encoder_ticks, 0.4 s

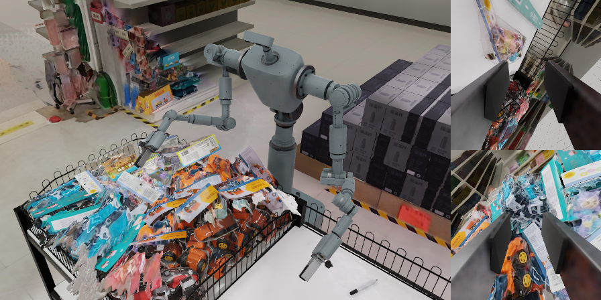R joints 145 -112 -62 -95 10 59 -9, 683 -268 337, 88 18 -45, -11 -84 -54, 35. L joints -126 -77 68 -98 -37 56 -88, 644 646 261, 86 -8 -50, 48 43 77, 40. Camera 1531 1061 1458, -61 -56 -56, -67 74 0
3696,771,1345,969,2165,2719,1941,35,610,1172,2818,934,1624,2681,1050,40

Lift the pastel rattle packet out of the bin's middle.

3632,761,1442,996,2223,2622,2145,36,612,1171,2817,939,1617,2675,1057,40
